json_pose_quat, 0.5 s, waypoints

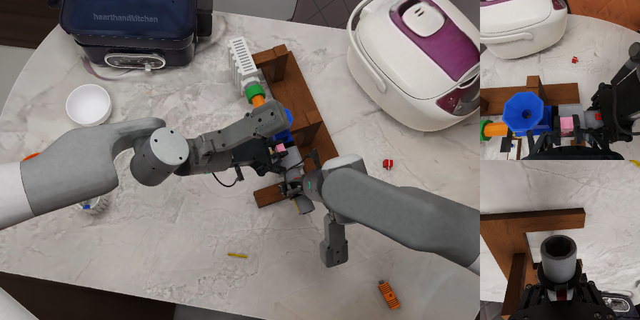R 391 -51 184, 25 18 -95, -48 88 4, 34. L 429 -3 263, 39 -69 -60, -87 -49 -1, 16. Camera 178 29 949, 30 5 -95, 16 -99 0
{"right": {"position": [0.391, -0.051, 0.184], "rotation": [0.143, -0.241, 0.958, 0.058], "gripper": 0.034}, "left": {"position": [0.429, -0.003, 0.263], "rotation": [0.221, 0.770, -0.456, 0.387], "gripper": 0.016}}

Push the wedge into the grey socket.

{"right": {"gripper": 0.000}, "left": {"position": [0.430, -0.003, 0.255], "rotation": [0.221, 0.771, -0.457, 0.386], "gripper": 0.000}}
